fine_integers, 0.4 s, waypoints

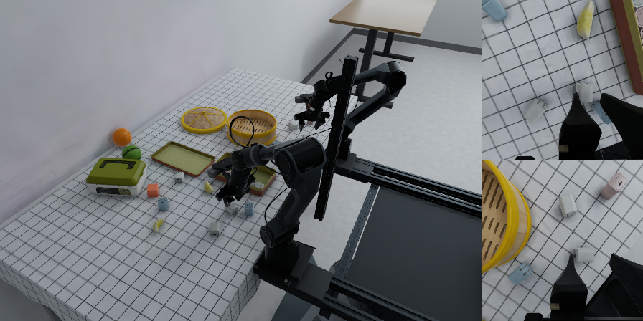R 133 -331 69, 18 -25 -95, -81 -58 0, 59. L 208 199 59, 27 -11 -96, -38 -92 0, 40. Camera -213 932 875, 37 -70 -61, -88 -47 1
13286,-33057,6948,26372,-13564,4164,5860,20776,19908,5925,29913,-5950,4521,3952

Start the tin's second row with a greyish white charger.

13279,-33051,6953,26374,-13561,4163,5922,20832,19640,2764,29846,-5932,4669,3849
